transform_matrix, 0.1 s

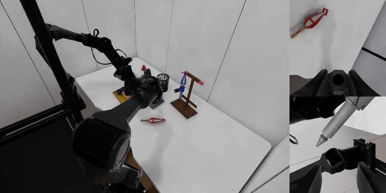R 175 -29 294, 3 90 -43, -11 -43 -90, 36. L 262 47 239, 21 -77 -61, 40 -50 77, 20. Camera -83 -512 696, 46 59 -67, 79 -61 0
right matrix: 0.994 -0.106 0.025 0.175 -0.068 -0.430 0.900 -0.029 -0.084 -0.897 -0.434 0.294; gripper: 0.036
left matrix: 0.892 0.403 0.206 0.262 0.403 -0.500 -0.766 0.047 -0.205 0.767 -0.608 0.239; gripper: 0.020

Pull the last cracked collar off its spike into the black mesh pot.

right matrix: 0.962 -0.271 0.028 0.182 -0.121 -0.331 0.936 -0.024 -0.244 -0.904 -0.351 0.328; gripper: 0.037
left matrix: 0.939 0.207 0.274 0.254 0.342 -0.478 -0.809 0.046 -0.036 0.854 -0.520 0.285; gripper: 0.000
